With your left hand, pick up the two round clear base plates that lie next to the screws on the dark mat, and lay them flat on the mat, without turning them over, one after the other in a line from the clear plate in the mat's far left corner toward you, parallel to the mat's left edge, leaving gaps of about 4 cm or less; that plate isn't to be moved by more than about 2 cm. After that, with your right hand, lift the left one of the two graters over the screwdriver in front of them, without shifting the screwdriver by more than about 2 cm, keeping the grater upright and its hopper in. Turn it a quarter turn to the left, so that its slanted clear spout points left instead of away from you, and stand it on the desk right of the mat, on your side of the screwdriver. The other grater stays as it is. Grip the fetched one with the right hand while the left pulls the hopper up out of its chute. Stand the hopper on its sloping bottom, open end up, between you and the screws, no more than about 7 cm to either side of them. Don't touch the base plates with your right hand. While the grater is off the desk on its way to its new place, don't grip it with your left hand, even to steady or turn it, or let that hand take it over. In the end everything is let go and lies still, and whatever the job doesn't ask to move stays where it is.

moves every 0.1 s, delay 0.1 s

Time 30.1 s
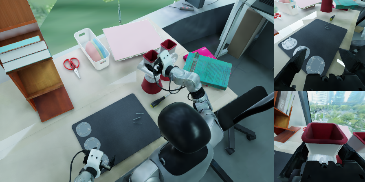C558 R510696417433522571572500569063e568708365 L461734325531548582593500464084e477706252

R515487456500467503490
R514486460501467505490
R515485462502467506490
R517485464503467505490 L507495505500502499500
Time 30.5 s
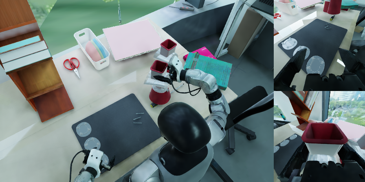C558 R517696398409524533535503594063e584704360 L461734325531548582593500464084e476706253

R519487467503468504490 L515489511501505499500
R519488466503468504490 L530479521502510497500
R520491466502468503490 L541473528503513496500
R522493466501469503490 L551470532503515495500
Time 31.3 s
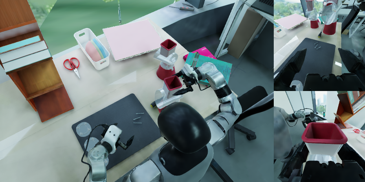C558 R531693374411520460459502591063e591699357 L488712346557536574579504438084e463705269

R510522487499488501490 L555476530498516493500
R506529494499494502490 L553479529497516494500
R503529498499498503490 L549482529496515495500
R501523500 L539487525496512497500
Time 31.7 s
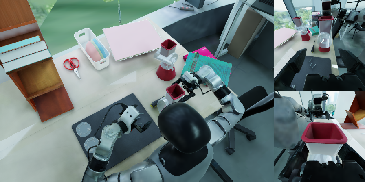C558 R533702370416520450449502586063e592698356 L506700356572529564566503425084e457704289

R502518501e502500498 L531490522497509498500
R502512502e503495499 L519494516497505499500
R502510502 L513496512498503499500
R501508504 L505499507
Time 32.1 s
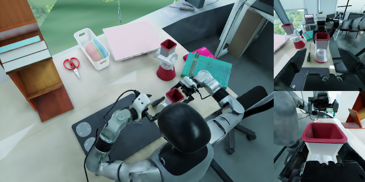C558 R533708369417519447446501584063e592699355 L517695362579527554556500417084e458703306

R500506505499503499490 L502500504
R500506505499504498490 L499500503
R500506504499504498490 L500500502
R500506505499504498490 L500499502
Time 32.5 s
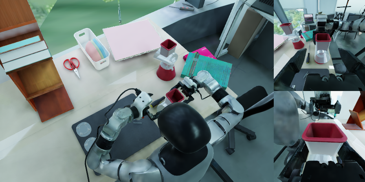C558 R533708369418517446445500584063e592699355 L518695363580527554556498417084e459702307

R500506505499504498490 L500499502
R500506505499504498490
R501506505499505498490 L500499502
R501506505499505498490 L500499502
R500506505499504498490 L500499502
R500506505499504498490 L500499502
R500506505499504498490 L500499502
R501506505499505498490
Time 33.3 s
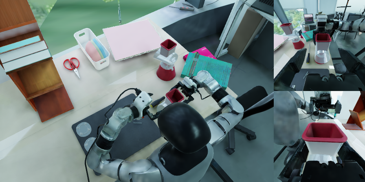C558 R533708369418517446445500584063e592699355 L518695363580527554556499417084e459702308

R501506505499505498490
R501506505499504498490
R500506505498504498490
R501506505498504498490
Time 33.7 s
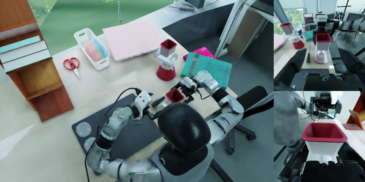C558 R533708369418517446445500584063e592699355 L518695364580528553556499417084e460702309

R501505505498505498490 L510502504
R501503505499504498490 L521505509500499500500
R500503505499504498490 L529507514
R501503505498504498490 L531509517500498501500
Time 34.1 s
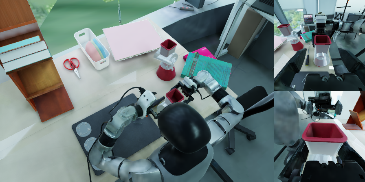C558 R533708369418517446445500584063e592699355 L523696365580527553555499417084e462703312

R501503505499504498490e504490500 L530509520
R501503505499504498490e505488500 L528508521
R501503504498504499490 L520506518
R500503504497504500490 L514504514
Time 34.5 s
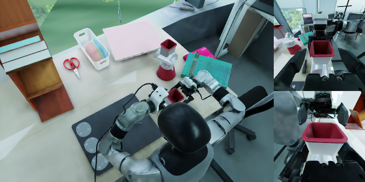C558 R533708369418519446445499584063e593697356 L535698371580527553556499417084e469704320

R500503504498504499490 L506502508500498501460
R501503505498504499490 L503500503501499500460
R501503505498504499490 L501499500501500500460
R501504505498504499490 L500499500501500500460
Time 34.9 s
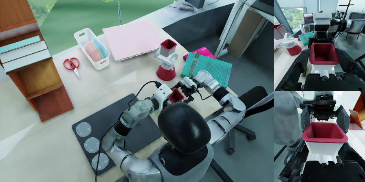C558 R533708369418519446445500584063e593696356 L537699374579528555557499418065e471704323

R501503505498504499490 L500500500501500500460
R501503504498504499490 L500500500501500500460
R501503504498504499490
R501503505498504499490
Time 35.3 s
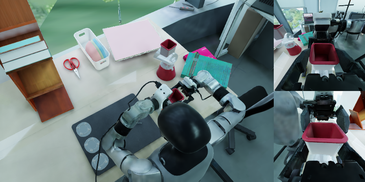C558 R533708369418518446445499584063e593696356 L537699374579528554557499418065e471704323

R501503505498504499490
R501503505498504499490
R500503505498504499490
R500503504498504499490
R501503504498504499490
R501503505498504499490
R501503505498504499490
R501503505498504499490
R500503505498504499490
R500503505498504499490
R500503505498504499490
R501503505498504499490 L500489500
R500503505498504499490 L500478500
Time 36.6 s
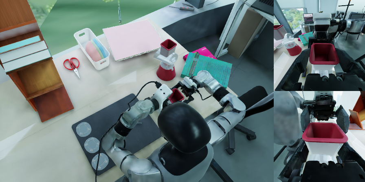C558 R533708369418518446445499584063e593696356 L537699374579529555557500418065e472703324

R500503504498504499490 L500464500
R501503504498504499490 L500456500
R501503504498504499490 L500456500499500497490
R501503504498503499490e502492500 L499457500498500497490
